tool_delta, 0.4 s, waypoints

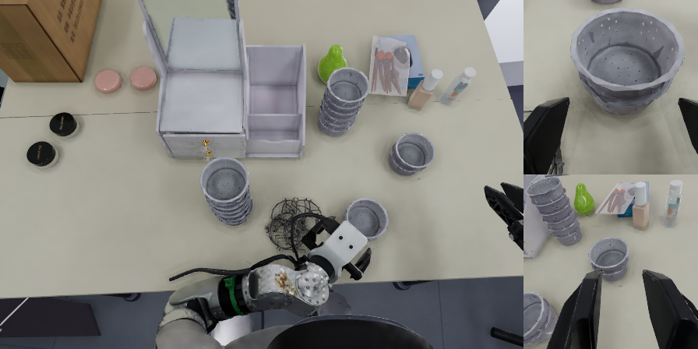R 365 522 180, -28 38 88, 96 19 22, 29. L 162 657 137, 60 52 61, 71 1 -71, 79. Camera 694, 0 93 37, 100 0 0

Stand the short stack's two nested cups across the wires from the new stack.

R500500500500500500501 L500502498500500500501
